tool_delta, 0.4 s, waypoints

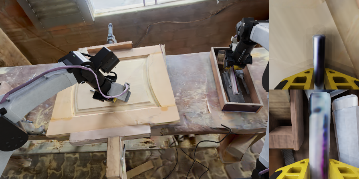R 396 615 563, 4 98 19, 97 1 -25, 22. L -144 552 394, 22 96 18, -35 25 -90, 12. Camera 666, -9 79 60, 99 11 0

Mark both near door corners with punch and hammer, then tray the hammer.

R501500499500500500515 L500500501500501500521
